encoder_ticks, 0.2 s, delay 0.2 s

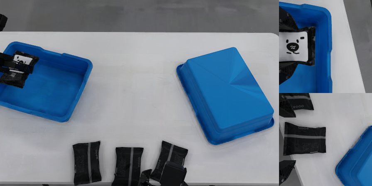R joints 20 -22 40 -134 -52 27 -78, 274 -89 57, 60 -14 -79, -28 -96 -4, 89. L joints -57 47 -48 -68 53 65 -10, 599 393 97, 44 -12 -89, -25 -97 0, 66. Camera 129 -21 845, 46 2 -89, 5 -100 0
2279,1802,2504,529,1456,2357,1157,89,1398,2583,1501,1276,2655,2791,1936,66

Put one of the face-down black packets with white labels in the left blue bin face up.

2291,1819,2492,530,1469,2377,1159,90,1393,2577,1494,1282,2647,2790,1941,25
